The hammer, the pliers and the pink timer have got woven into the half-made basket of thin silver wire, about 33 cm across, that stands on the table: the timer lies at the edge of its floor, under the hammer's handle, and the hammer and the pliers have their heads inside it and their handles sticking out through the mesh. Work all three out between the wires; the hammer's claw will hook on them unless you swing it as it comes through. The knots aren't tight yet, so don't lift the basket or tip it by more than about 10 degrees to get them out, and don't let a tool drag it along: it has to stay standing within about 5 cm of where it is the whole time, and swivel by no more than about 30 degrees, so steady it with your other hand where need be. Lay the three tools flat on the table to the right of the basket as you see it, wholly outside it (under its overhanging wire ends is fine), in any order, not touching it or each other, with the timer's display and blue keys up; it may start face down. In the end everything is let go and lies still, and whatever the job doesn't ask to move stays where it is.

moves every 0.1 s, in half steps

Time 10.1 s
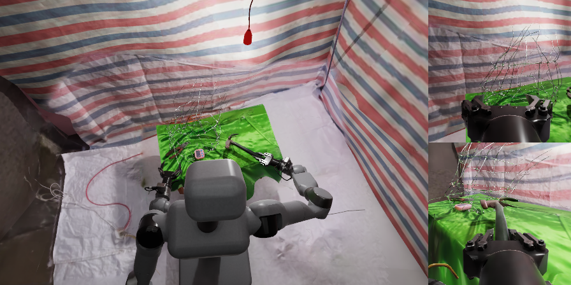C563 R557852412420526554557504582029e611770307 L431814386510526596599501489089e413790224

R534506547500526503490e491522481
R532506551500528503490e490524480
R539508561498534501490
R530502548498526501490
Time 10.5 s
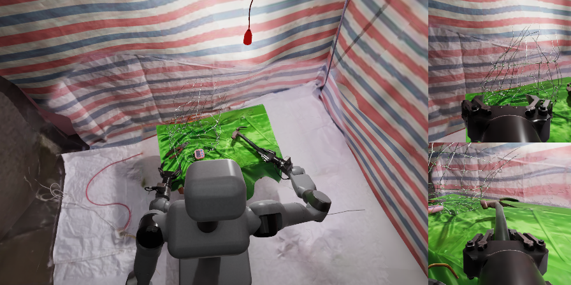C563 R564854423433527569573505568029e609774304 L431814386510526596599501489089e413790224

R525504544498524504490
R531508556498532504490
R530504548500526503490e485522493
R529502546500524503490e484524495
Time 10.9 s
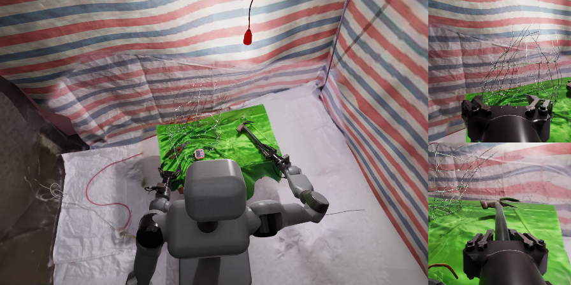C563 R569857432446527580584506554029e607777304 L431814386510526596599501489089e413790224

R532508551498530504490
R530504545500526503490
R521502536500518503490
R518504534500516503490
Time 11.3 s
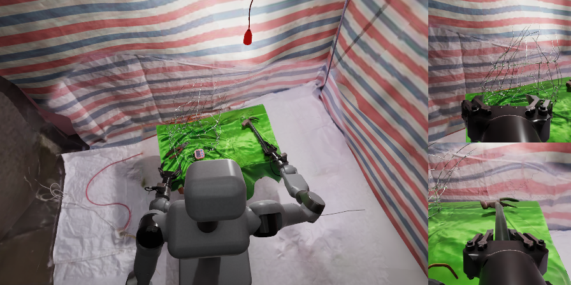C563 R574859440459528587591508540029e604780305 L431814386510526596599501489089e413790224

R522504531500516503490
R519502526501514502490
R512504516501508502490
R507506510
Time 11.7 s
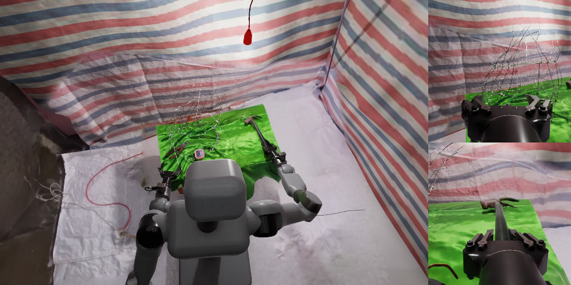C563 R576862443465528589594509534029e602783306 L431814386510526596599501489089e413790224

R508508507
R508508507
R506508505
R506508505
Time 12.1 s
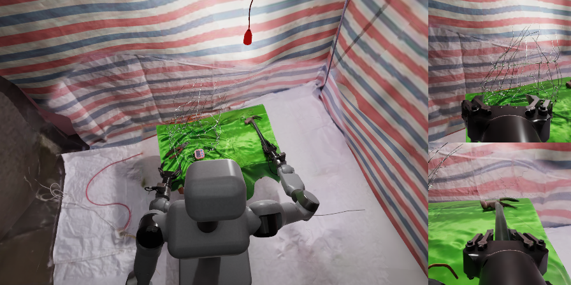C563 R577863444465527590594509534029e600784308 L431814386510526596599501489089e413790224

R505506504500502500517
R506504501500502500517
R504504499498502501515
R504510495496502501505
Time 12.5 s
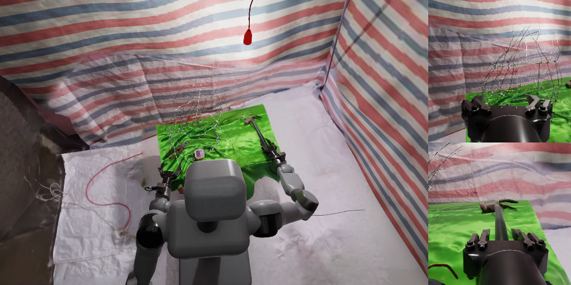C563 R577862445466526590594509533045e599785308 L431814386510526596599501489089e413790224

R502512493
R505512494
R507514492
R507512492
R507512492
R507514492
R507514492
R507514492
R507514492
R507514492
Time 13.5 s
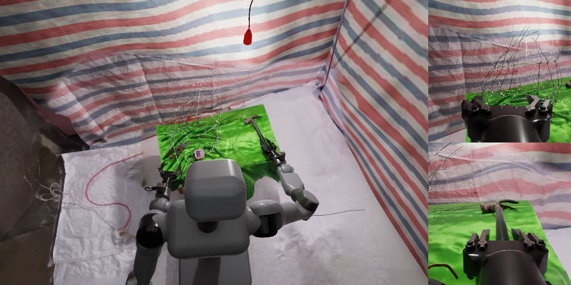C563 R576862445466526590594509533045e600785308 L431814386510526596599501489089e413790224

R507514492
R505510494
R502506496
R502504499
